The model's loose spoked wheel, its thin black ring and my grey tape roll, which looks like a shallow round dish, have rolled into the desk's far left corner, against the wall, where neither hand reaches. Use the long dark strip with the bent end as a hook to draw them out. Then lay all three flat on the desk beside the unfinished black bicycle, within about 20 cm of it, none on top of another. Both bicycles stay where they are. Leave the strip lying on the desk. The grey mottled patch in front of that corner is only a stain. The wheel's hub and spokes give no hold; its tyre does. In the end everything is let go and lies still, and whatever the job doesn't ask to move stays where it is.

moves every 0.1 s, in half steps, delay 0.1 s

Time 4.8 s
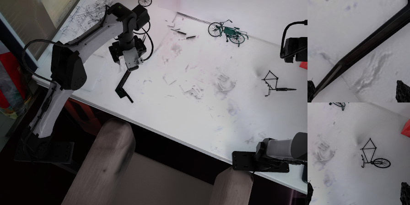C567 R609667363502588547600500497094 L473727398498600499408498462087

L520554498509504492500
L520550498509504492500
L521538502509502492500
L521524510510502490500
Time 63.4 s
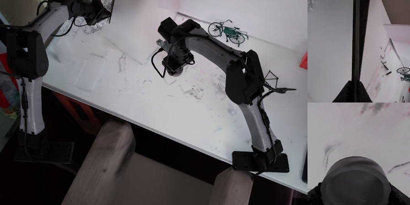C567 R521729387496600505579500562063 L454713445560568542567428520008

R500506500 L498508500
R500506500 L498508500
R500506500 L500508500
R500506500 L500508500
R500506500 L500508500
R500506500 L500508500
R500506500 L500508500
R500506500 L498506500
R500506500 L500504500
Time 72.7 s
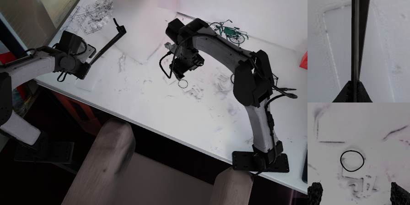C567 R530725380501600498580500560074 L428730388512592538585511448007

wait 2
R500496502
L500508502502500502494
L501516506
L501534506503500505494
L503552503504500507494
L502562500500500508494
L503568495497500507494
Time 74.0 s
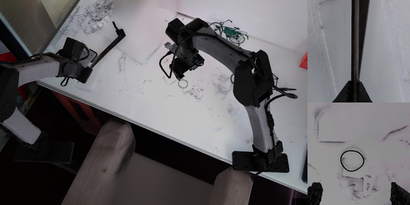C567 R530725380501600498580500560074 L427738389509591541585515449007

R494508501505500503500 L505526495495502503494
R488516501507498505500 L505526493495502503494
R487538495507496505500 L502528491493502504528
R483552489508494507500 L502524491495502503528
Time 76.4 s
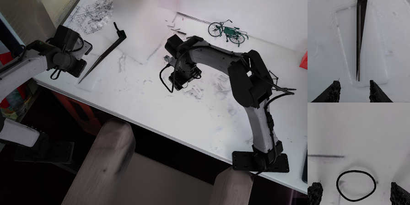C567 R530742377501600499579500562074 L427716383507592539584515448034

R499508496
R499510496
R499508496
R499508496
R500508498
R500508498
R500508498
R500506498498500498460
R500504498498500498460
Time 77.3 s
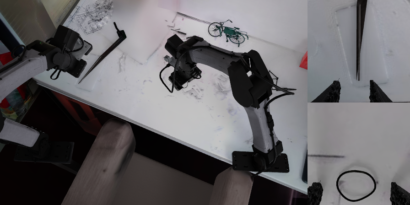C567 R530742377501600499578500562065 L427716383507592538584515448034

R503504497498500498472
R506502499498500498489
R509492494497500495490
R514482489494500493490
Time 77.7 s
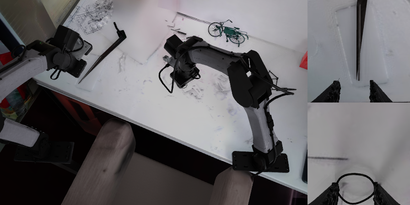C567 R529742377500600500578500562039 L427716383507592538584515448034

R514458489494500493490
R514434489494500493490
R508426498498500498490
R502426508502502502490
R505440503
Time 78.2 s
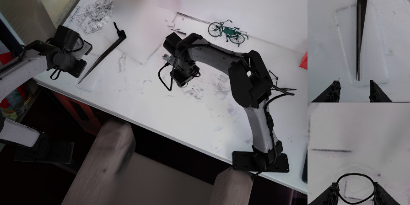C567 R529738376501600498578500563039 L427716383507592538584515448034

R509450502
R508456500
R509456502
R507456503
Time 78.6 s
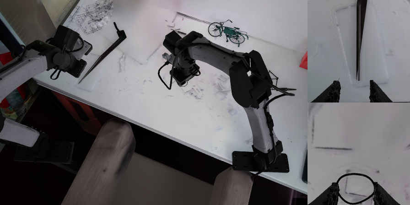C567 R529737376502600497578500563039 L427716383507592538584515448034

R507456503
R505460505
R505466505
R503470503
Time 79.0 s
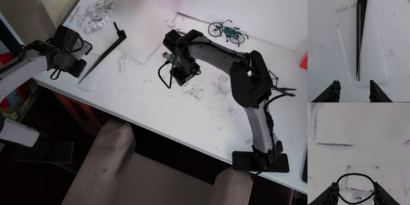C567 R529735376502600497578500563039 L427716383507592539584515448034

R501478504
R500490502
R500500502
R500506502
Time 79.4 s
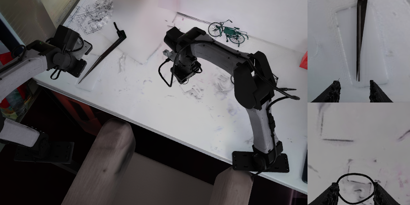C567 R529731376501600498578500563039 L427716383507592539584515448034

R500506500
R500506500
R498504502
R500506500
R500504500
R500504500
R500504500
R500504502
R509504502502504502490
R517504503502508502490
R552504495505518503490
R580496493507526505490
R620488487507536505490
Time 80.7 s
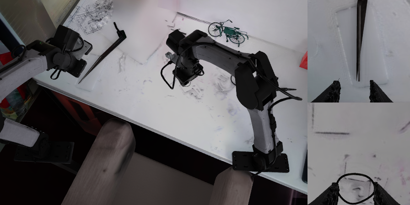C567 R531733374502600497579500561039 L427716383507592539584515448034

R638484487509542504490
R651490480507544505490
R656496473505544503490
R652498474507544503490
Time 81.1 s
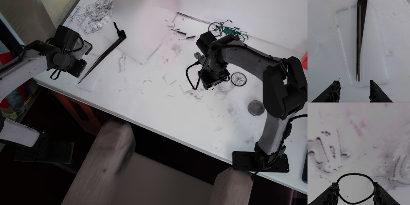C567 R558731368501600497592500540039 L427716383507592539584515448034

R650500476507542503490
R622516486509534502490
R595534496511524502490
R549554502506510501490
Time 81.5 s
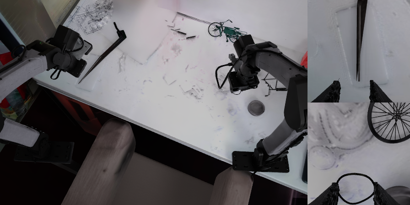C567 R582731363500600498599500514039 L427716383507592539584515448034

R522562506
R506550507504496499490
R504548499498496498490
R503536497496496499490
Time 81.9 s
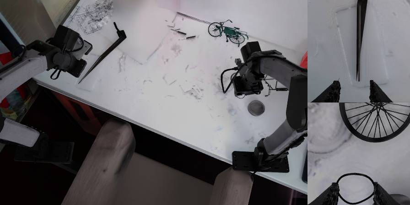C567 R586737362500600501599500510039 L427716383507592539584515448034

R501528496496496499490
R502522498496496501490
R501520496496496501490
R503520495496496499518
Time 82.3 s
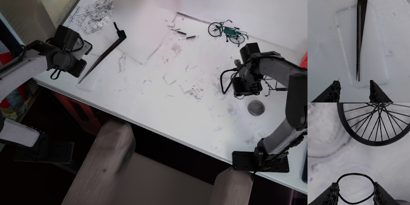C567 R586739362500600501599500510039 L427716383507592539584515448034

R503520493494496499518
R503518493496496499513
R501510496
R502504500
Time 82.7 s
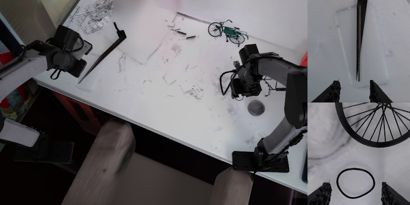C567 R586741362500600499599500511055 L427716383507592539584515448034

hold
R502488491494500499500
R504474479489500498500
R505440474487500499500
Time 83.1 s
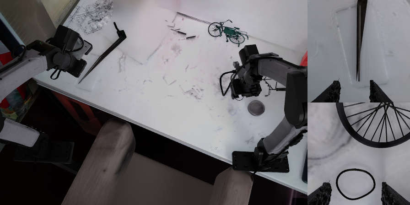C567 R586741361500600498599500512055 L427716383507592539584515448034

R503404475487500499500
R502376489496500501500
R503364493
R503388495502502502500
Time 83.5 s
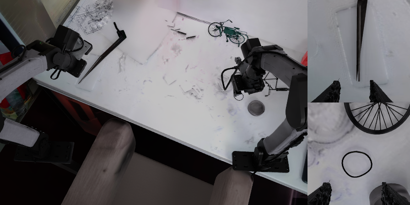C567 R586733361501600495599500513055 L427716383507592539584515448034

R502416498504502499500
R502448489
R501464487
R502468489
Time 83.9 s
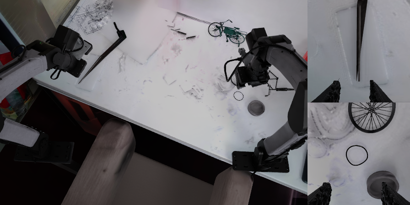C567 R586722363500600498599500513055 L427716383507592539584515448034

R500470492
R501470494
R501470496
R501472496
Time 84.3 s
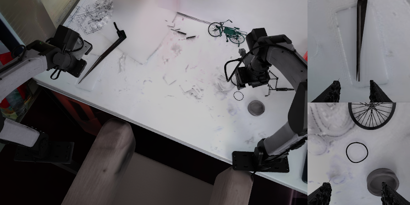C567 R586721362500600497599500513055 L427716383507592539584515448034

R502482498
R502494498
hold
hold
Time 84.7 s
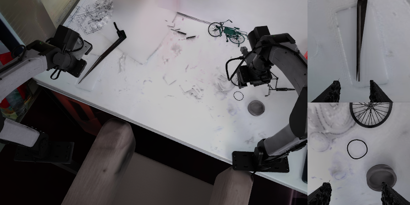C567 R586718362500600499599500513055 L427716383507592539584515448034

hold
hold
hold
hold
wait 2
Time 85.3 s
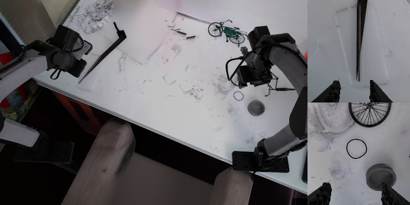C567 R586718362500600499599500512055 L427716383507592539584515448034

hold
hold
hold
hold
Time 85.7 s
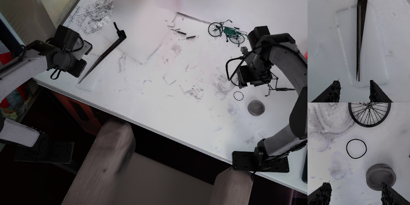C567 R586717362500600499599500512055 L427716383507592539584515448034

hold
hold
hold
hold
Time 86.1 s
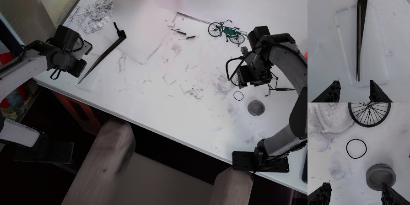C567 R586717362500600499599500512055 L427716383507592539584515448034

done
